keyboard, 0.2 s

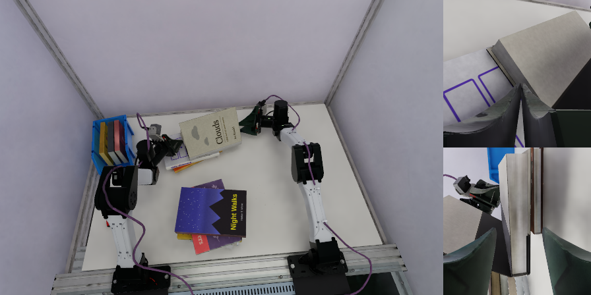R 70 907 702, -97 13 22, 15 99 6, 50. L -205 897 615, 46 15 88, 81 -48 -34, 0. Camera 976, -2 84 54, 100 2 0

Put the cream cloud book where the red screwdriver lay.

R> x1 L> w1
